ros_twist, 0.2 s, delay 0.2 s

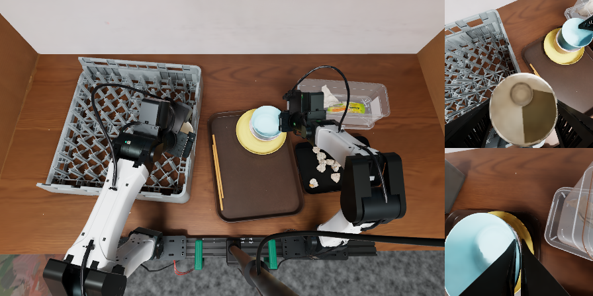R 430 -176 76, 55 29 -78, 21 -96 -20, 6. L 304 158 215, 48 -22 -85, -42 -91 0, 74. Camera 10 45 900, 35 -1 -94, -1 -100 1

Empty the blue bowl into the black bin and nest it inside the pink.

right_twist: {linear: {x: 0.000, y: 0.000, z: 0.000}, angular: {x: 0.00, y: 0.00, z: -0.02}}
right_gripper: {position: 0.000}
left_twist: {linear: {x: 0.000, y: 0.000, z: 0.000}, angular: {x: 0.00, y: 0.00, z: 0.00}}
left_gripper: {position: 0.061}
